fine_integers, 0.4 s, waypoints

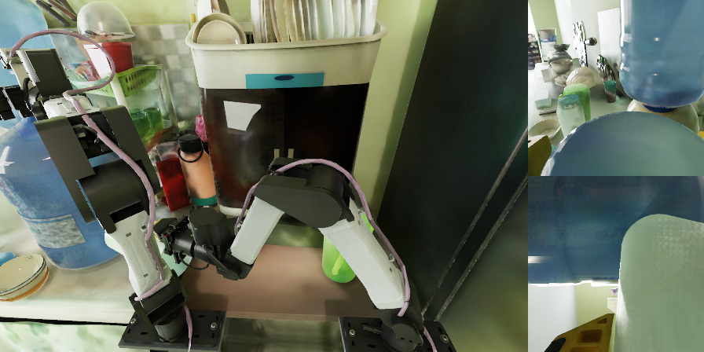R 162 315 143, 34 94 -1, 0 -1 -100, 8. L 276 601 448, 42 91 1, 91 -42 -1, 94. Camera -259 1 559, 85 8 -52, 7 -100 -3
16171,31476,14314,-15596,2730,-2790,850,27617,60106,44820,-15107,-9560,-15210,9391

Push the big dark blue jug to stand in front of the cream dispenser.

16172,31475,14314,-15599,2718,-2803,0,27837,60059,44811,-15224,-9432,-15312,9438
